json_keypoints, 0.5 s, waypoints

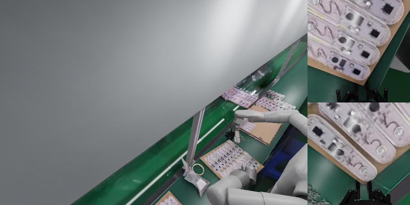R 447 -319 17, 0 -1 -100, 82 57 -1, 15. L 199 88 17, 3 0 -100, -95 -31 -3, 12. Camera 223 781 1139, 59 -52 -62, -66 -75 0
{"right": {"points": [446.8, -317.8, 137.2, 432.3, -329.1, 17.4, 460.8, -309.3, 17.1]}, "left": {"points": [194.8, 88.9, 137.1, 183.6, 83.4, 16.7, 214.1, 93.5, 17.7]}}

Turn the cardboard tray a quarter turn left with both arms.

{"right": {"points": [487.7, -298.9, 135.3, 477.0, -309.6, 15.3, 498.5, -289.5, 15.2]}, "left": {"points": [187.7, 61.8, 138.9, 183.4, 55.2, 18.3, 209.2, 67.5, 20.1]}}
